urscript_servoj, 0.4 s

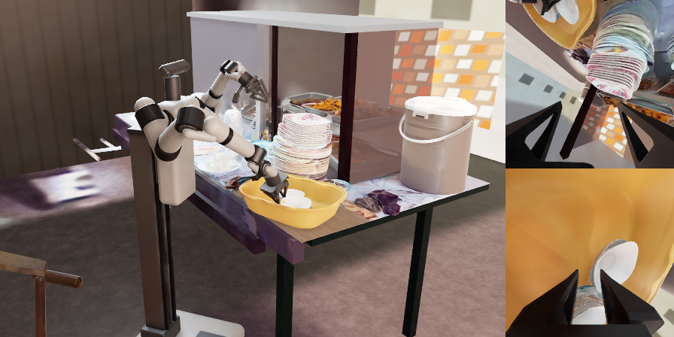R joints 49 161 71 -122 25 -6 -28, 423 5 45, 18 40 -90, 39 81 44, 35. L joints 42 72 126 -139 29 -37 -92, 278 256 374, 78 2 -63, -34 85 -40, 89. Camera 913 -1656 799, -32 88 -34, 94 34 0
servoj([0.8466, 2.8038, 1.2460, -2.1297, 0.4437, -0.1068, -0.4852]) # right
rq_move(156) # right
servoj([0.7386, 1.2634, 2.1998, -2.4332, 0.5145, -0.6383, -1.5977]) # left
rq_move(2) # left

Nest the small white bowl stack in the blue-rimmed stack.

servoj([0.8682, 2.8322, 1.2522, -2.1064, 0.4339, -0.0891, -0.4684]) # right
rq_move(153) # right
